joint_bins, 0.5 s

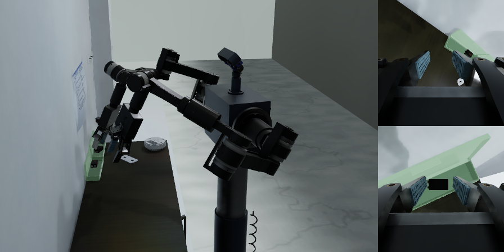R joints 19 87 -49 79 98 77, 626 -194 36, 35 -23 -91, -56 -83 -1, 54. L joints -30 62 -66 72 -87 120, 596 154 127, 35 -28 -89, 24 -89 38, 47. Torso joints 324. Base. Head 0 40. Camera 750 1684 793, -26 -90 -34, -96 28 0

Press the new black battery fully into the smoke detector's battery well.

126 127 126 127 127 129 164 128 128 128 128 128 128 149 128 128 128 128 128 128
